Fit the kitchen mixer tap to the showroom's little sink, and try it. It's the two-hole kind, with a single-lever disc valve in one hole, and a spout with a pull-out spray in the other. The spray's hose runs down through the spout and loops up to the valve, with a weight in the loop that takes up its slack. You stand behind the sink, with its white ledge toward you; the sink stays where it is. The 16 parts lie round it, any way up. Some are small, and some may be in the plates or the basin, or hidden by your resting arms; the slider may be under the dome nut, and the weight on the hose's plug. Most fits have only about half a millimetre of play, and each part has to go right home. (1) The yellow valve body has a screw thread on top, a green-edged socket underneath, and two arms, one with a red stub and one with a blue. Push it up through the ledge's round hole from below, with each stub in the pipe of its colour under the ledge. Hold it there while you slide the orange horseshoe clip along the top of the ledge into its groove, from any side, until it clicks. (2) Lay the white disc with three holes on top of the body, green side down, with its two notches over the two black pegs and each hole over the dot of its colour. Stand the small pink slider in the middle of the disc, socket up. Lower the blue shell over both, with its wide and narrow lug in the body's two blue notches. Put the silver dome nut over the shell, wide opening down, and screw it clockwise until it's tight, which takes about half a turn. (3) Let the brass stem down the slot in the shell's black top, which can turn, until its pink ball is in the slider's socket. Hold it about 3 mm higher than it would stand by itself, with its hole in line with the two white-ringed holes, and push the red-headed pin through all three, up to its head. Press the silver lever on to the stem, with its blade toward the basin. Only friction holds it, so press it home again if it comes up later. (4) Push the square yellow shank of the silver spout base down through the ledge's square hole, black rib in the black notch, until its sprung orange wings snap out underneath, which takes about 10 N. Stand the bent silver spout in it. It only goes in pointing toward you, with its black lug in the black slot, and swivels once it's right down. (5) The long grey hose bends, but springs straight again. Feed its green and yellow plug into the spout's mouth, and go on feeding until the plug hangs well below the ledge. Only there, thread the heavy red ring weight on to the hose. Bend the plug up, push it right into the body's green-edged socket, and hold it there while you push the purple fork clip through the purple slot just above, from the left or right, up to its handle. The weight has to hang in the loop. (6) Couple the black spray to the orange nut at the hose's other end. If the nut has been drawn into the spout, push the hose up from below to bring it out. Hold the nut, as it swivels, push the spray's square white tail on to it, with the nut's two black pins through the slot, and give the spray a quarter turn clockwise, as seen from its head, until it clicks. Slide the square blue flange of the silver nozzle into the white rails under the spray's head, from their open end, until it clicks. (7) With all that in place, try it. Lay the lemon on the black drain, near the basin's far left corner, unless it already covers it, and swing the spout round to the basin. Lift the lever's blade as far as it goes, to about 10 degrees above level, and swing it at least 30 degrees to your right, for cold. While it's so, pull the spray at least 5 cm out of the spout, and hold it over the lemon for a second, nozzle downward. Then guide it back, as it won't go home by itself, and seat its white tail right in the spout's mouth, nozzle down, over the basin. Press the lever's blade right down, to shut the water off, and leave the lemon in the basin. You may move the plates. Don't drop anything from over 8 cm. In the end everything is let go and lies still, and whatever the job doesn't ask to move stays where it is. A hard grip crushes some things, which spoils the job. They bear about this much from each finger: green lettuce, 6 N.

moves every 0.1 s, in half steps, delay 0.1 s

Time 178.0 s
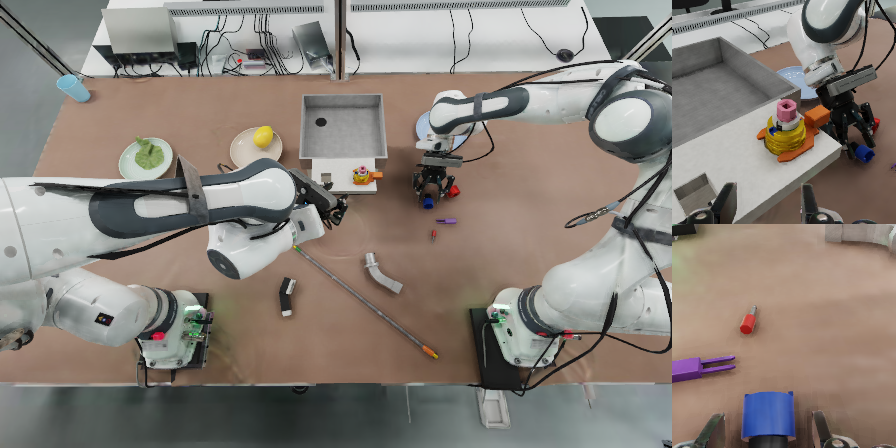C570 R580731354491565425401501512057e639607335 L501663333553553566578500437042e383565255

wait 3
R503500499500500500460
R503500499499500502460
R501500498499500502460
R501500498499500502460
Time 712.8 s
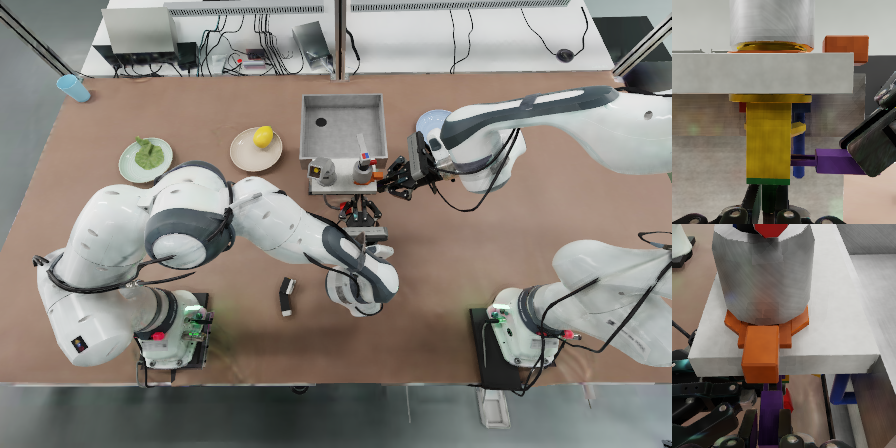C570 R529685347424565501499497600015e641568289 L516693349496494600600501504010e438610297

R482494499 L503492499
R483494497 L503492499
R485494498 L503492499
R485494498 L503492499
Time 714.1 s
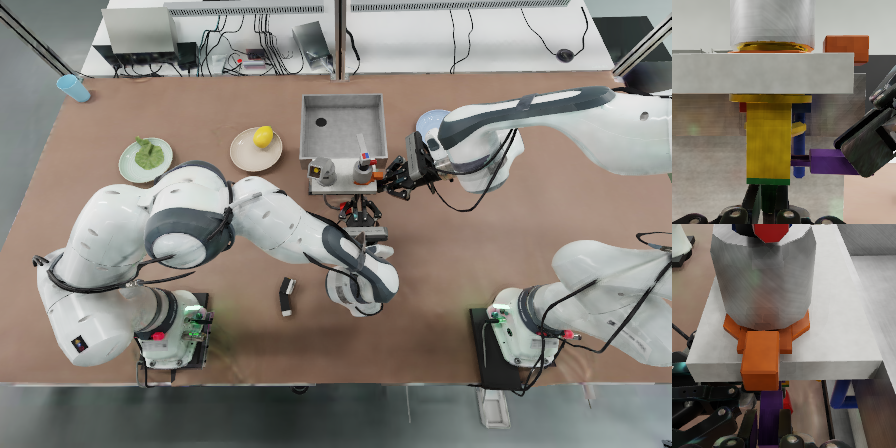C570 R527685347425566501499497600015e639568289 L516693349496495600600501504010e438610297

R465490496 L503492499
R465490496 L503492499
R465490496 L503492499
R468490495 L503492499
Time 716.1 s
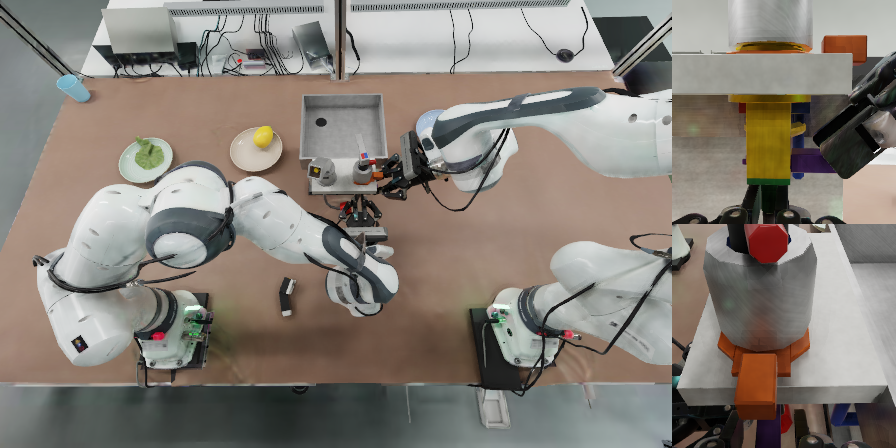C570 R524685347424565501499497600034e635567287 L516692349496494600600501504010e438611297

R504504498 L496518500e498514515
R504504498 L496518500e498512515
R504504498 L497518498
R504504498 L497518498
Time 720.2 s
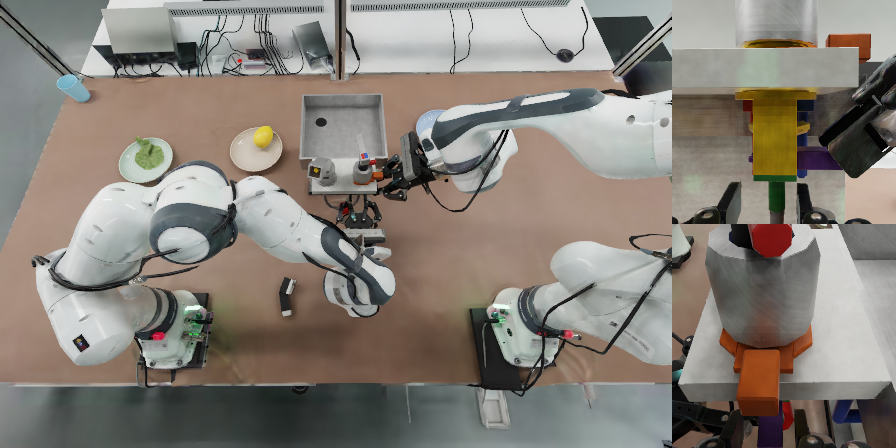C570 R524685347425566501498497600034e634567286 L515693349497491600600501503036e438612299

L504516500
L504516500
L504516500
L504516500
L504514500
L503512502
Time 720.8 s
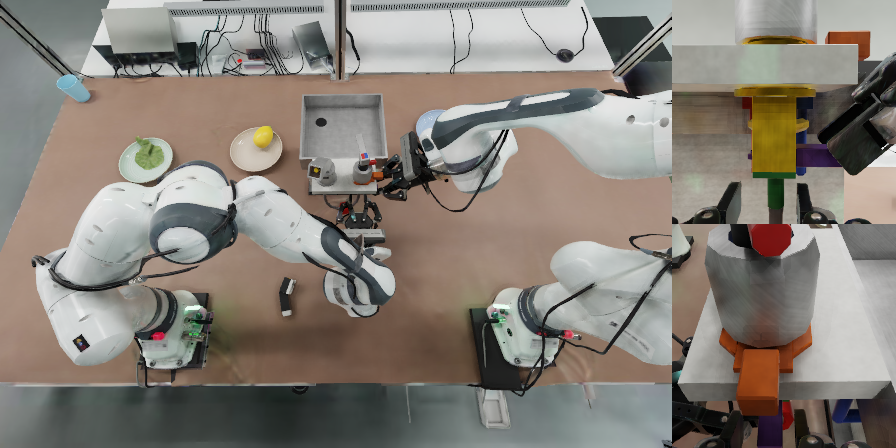C570 R525685347425566501498497600034e634567287 L515694349497492600600501503036e438612299

L502508501
L501506503
L501504503
L501504503
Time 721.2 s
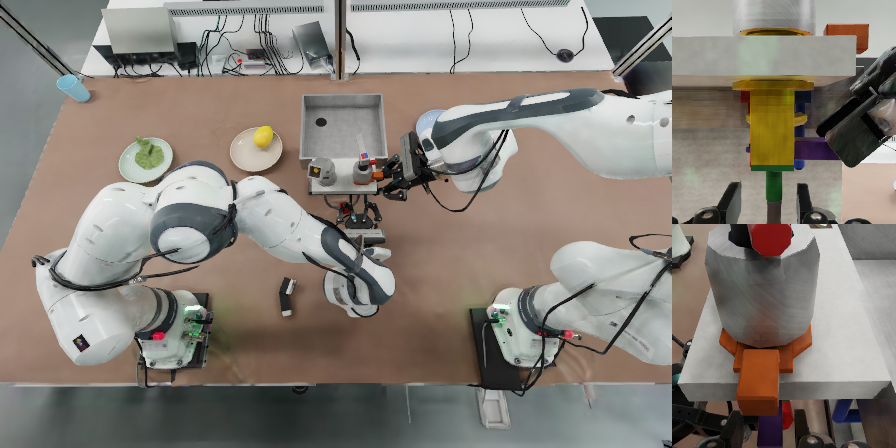C570 R525685347425566501498497600034e634567287 L515695349498493600600501502036e438612299

L501502503
hold
hold
hold
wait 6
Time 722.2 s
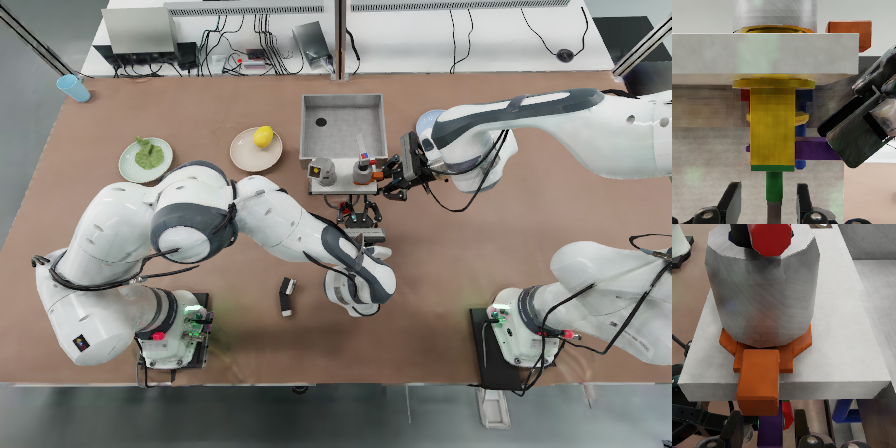C570 R525685347425566501498497600034e634567287 L515695349497494600600500503036e438613299

hold
hold
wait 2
R516484500500500500506 L502500480
R532470501500500500506 L503500464
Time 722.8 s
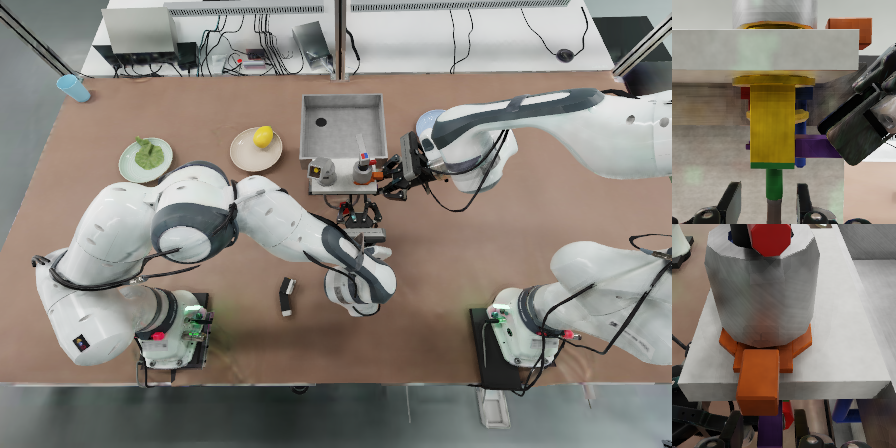C570 R525685347425566501499497600034e635567287 L515695349497494600600500503036e438613299

R548446501502498501505 L496504444
R560426501501494505500 L490504431
R567412501501492510500 L481504426
R557426499501494510500 L481502442
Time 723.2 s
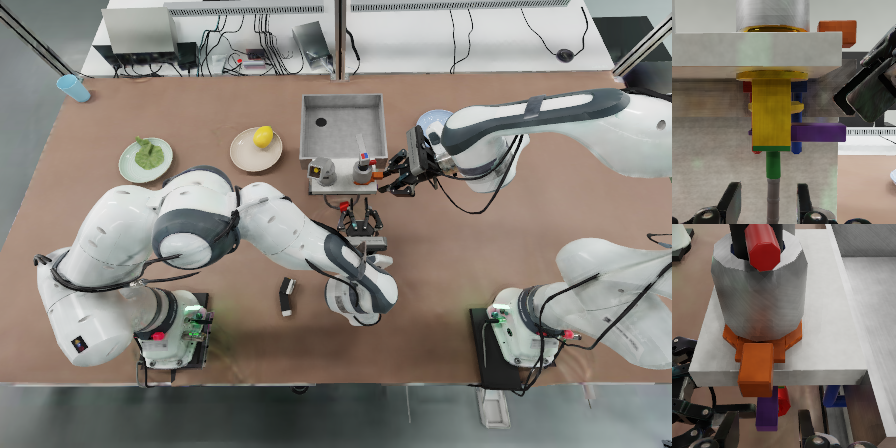C570 R530680348427569501498497600040e644567286 L516697342497495600600501503036e440613296

R545420495500488512500 L461506465503500499500
R535418493501482510500 L438510486500500500500
R533410496505476508500 L419514498e473482533
R527430498504482505500 L429506502e473482537
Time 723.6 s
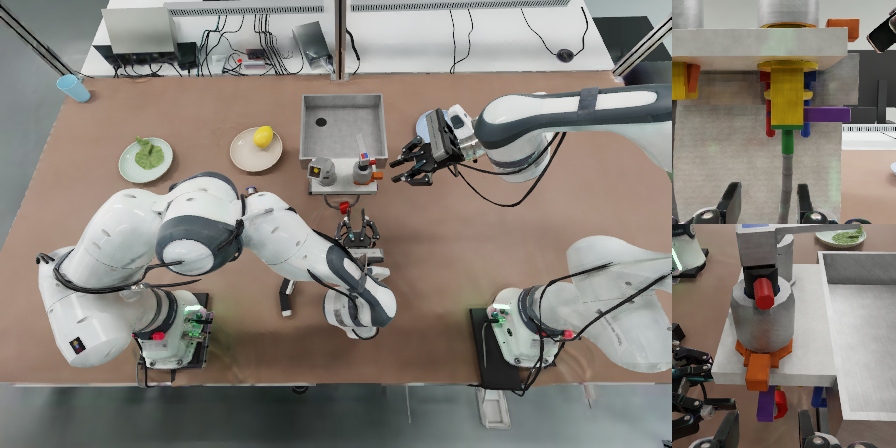C570 R537669349424565497493496600040e659569282 L512699336496496600600501504036e441614295

R517422499506478506500e547512477 L432502504500504500500
R510416499506474506500e542512485 L438500502
R503402499508468507500 L439498501498504499500
R505420503506476506500 L452490499
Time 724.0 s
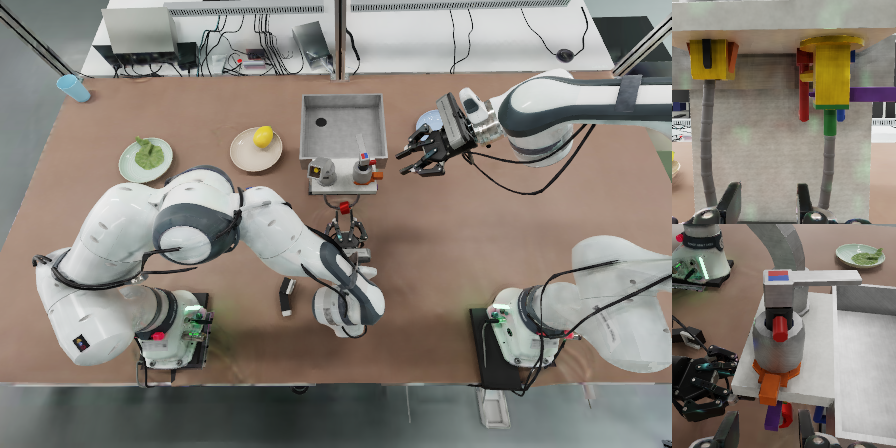C570 R539658349422562489482494598040e665570279 L504703336495497600600501505036e439614299

R501420503508474507500 L453486500e472484532
R497418498508470507500 L453482500e471484534
R493418496508466507500 L455484501
R479412492511462509500 L460488501501506498500
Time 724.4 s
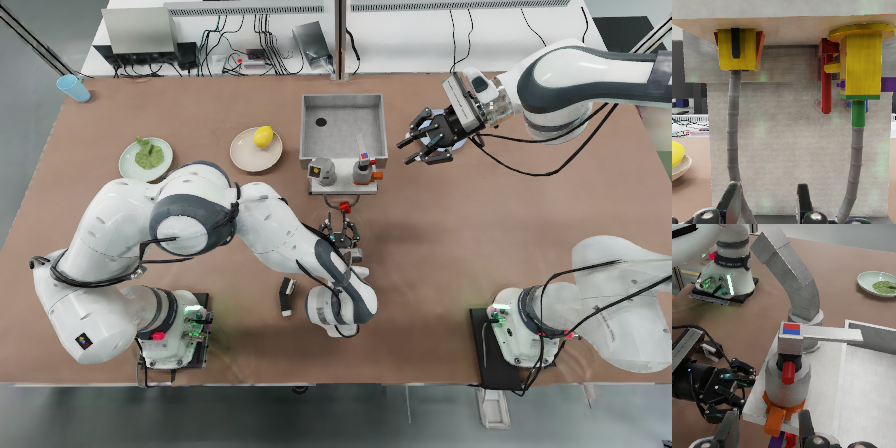C570 R538646349422559480470491595040e667571279 L498705336494499600600502506036e437614301

R468414490513458510500e490506540 L465490500503508499500
R467428489513462510500e485504540 L472488500503508499500e475498534
R455436485514460511500 L475484499504508498500e474500536
R449440481516458512500 L478486498504508498500
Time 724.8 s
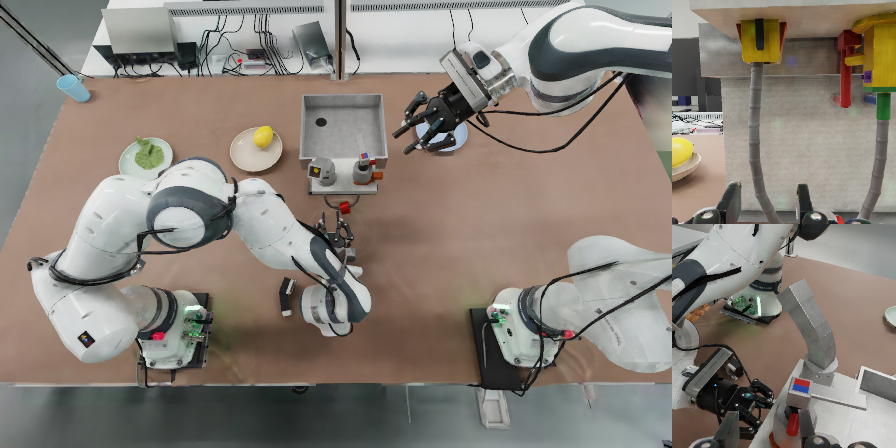C570 R533633346423555468455487588040e666572284 L494706337494499600600502506036e435614304

R451450485515462509500 L481490500502508497500
R442458484516462508500 L484492500504508498500
R433466483517462506500 L488490497504508498500e477516538
R427472482517462506500 L489490496504508498500e478520540
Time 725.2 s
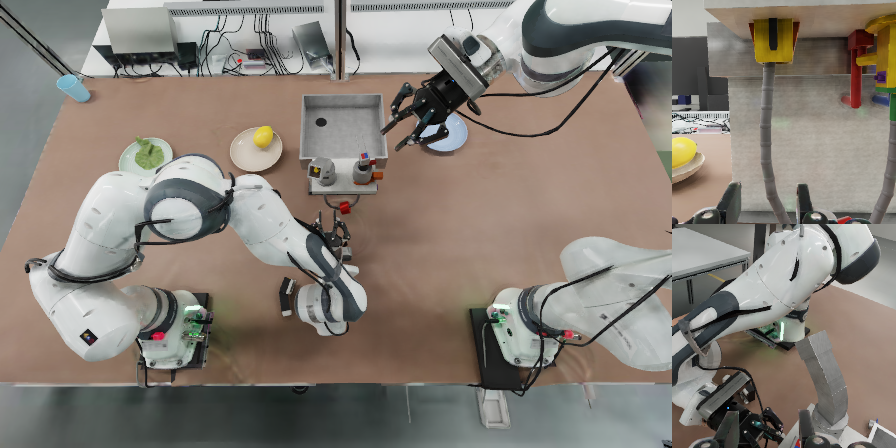C570 R525625342426551456440481578040e662573291 L492706337494500600600502506036e433614307

R417476478516464508500e403490533 L489492496501506498500
R411478477515466509500e403494533 L487494499501506498500
R414478476515470509500 L491492499503506499500
R421480476513472510500 L492488498504508500500e477520538
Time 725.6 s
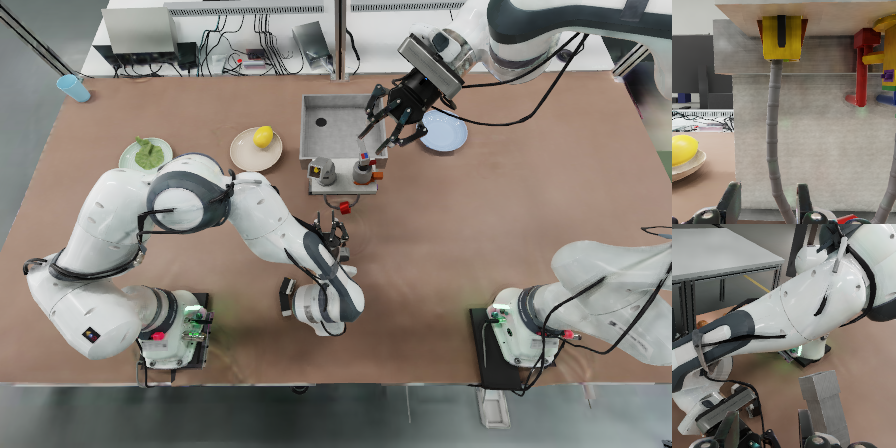C570 R513623337433551446429476566040e651573298 L490706337494500600600501506036e432617310

R431480479513474510500 L493486496504508500500e476524539
R454482487511480509500 L493488496502508501500
R464488490509484508500 L492492498502506501500
R474494493508486507500 L495488497502506501500
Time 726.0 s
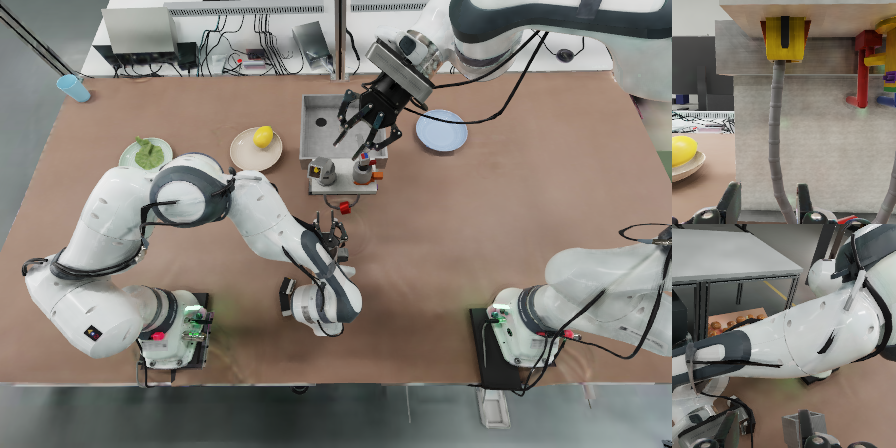C570 R501622332438551440423472557040e641575304 L490706337495500600600500505036e431619313

R483496497509488505500 L498484496503506502500e477522535
R484498495509490505500 L501482494503508502500e476526537
R487498495508490507500 L499486495502506501500
R491498499508490507500 L493490496
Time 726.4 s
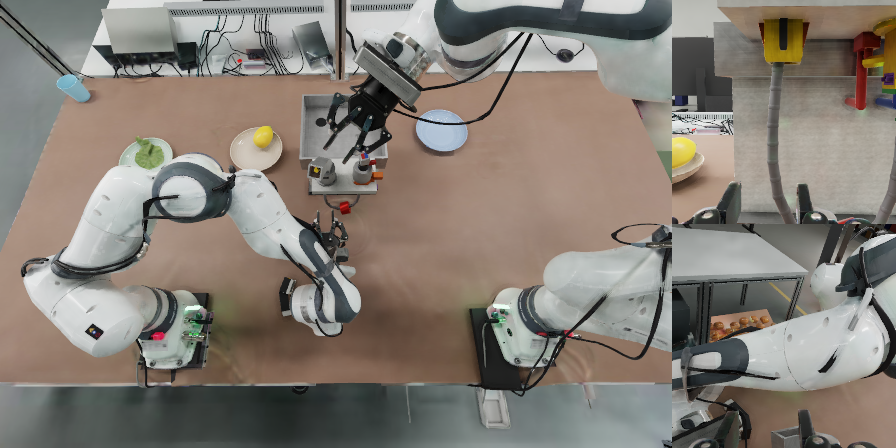C570 R497622330439551439421471555040e637575305 L490706337495499600600501505036e430621315

R490498501506490506500 L495488497
R490498501506490506500 L498484496503506502500e477522531
R493496503506492506500 L499482495503508502500e476524532
R496496502506492506500 L496486495502506501500
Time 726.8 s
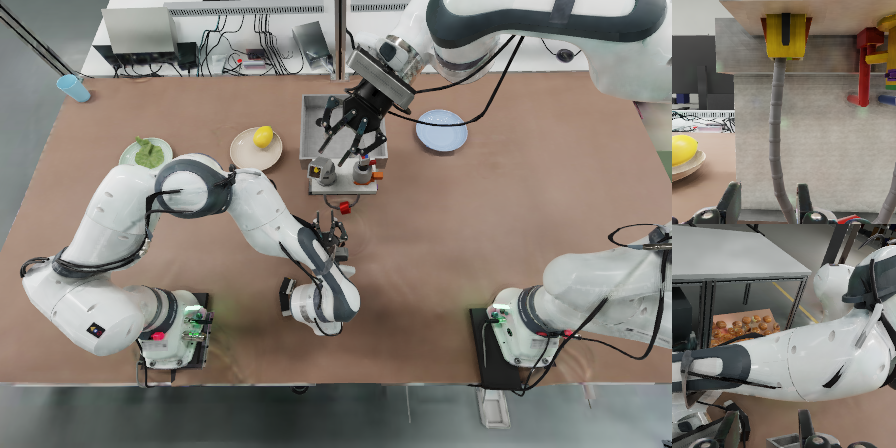C570 R495623329440551438420471553040e635576306 L490707337495500600600500505036e429623317

R498496503506492506500 L491488495
R497496505506492506500 L493486496
R495496504505492508500 L497482493502506501500e476520528
R497496505503492507500 L499480495503506502500e476522528
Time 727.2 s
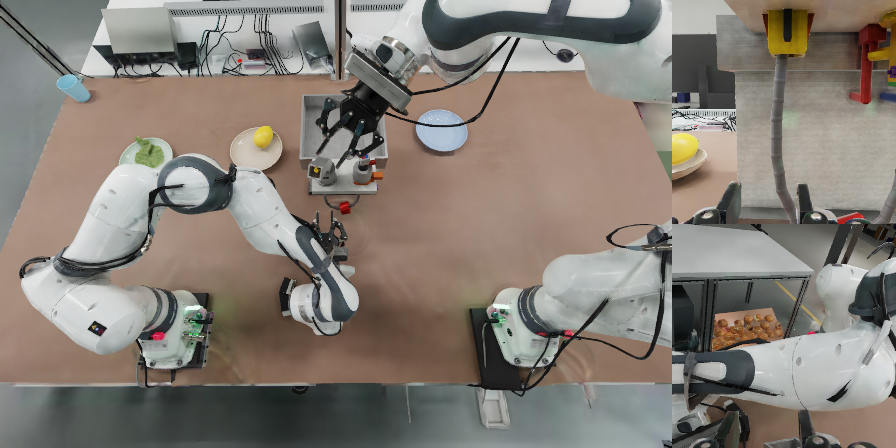C570 R494623329441552438420470552040e634576307 L490707338495500600600501505036e428626319

R499496506503494507500 L497482493502506501500
R500494507503494507500 L494488494
R502494508503494507500 L494486494
R502494508506494506500 L494482494502506501500
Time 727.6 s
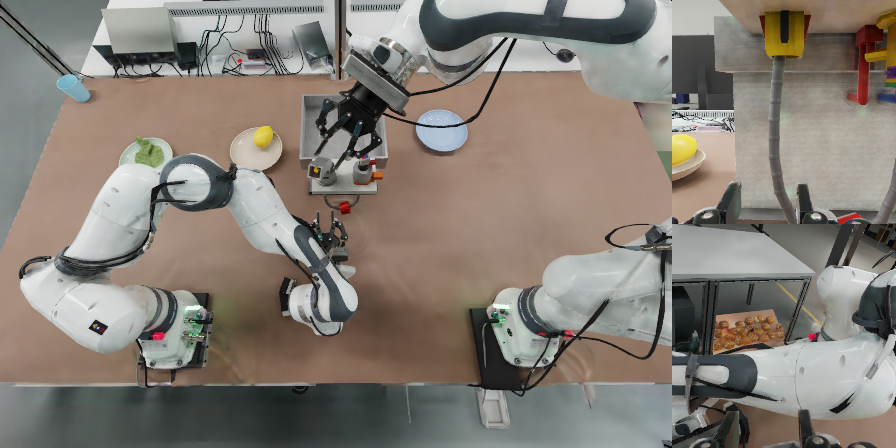C570 R493624328441551437419470551040e634577307 L490707337495500600600501505036e427628321

R502494508506494506500 L497480493503506502500
R503494507506494506500 L497478493504506500500
R503494507504494505500 L497480493503506499500
R503494507504494505500 L497480493503506499500
R503494507504494505500 L497482493502506501500
R503494507503494507500 L497482493502506501500
R503494507503494507500 L497482493502506501500
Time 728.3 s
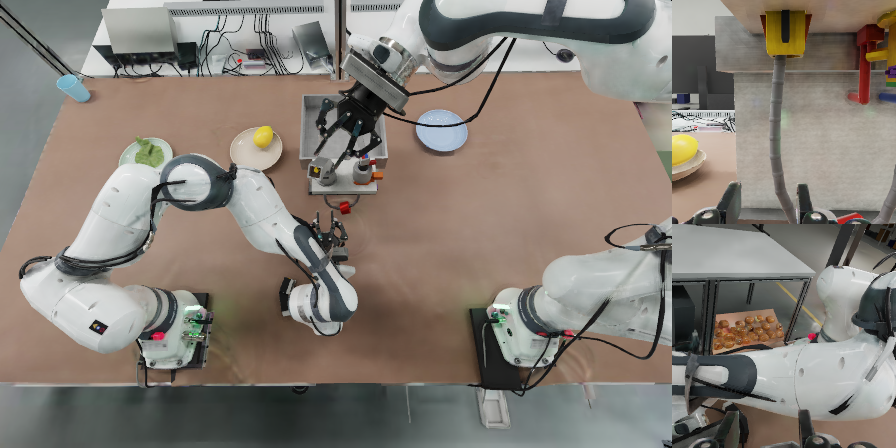C570 R493623328441552438419470551040e634577308 L490707338495500600600501505036e427629321

R504494505503496507500 L497482493502506501500
R504496505502496504500 L497482493503506499500
R502496504502496504500 L496484495503506499500
R503496502502496504500 L495490497
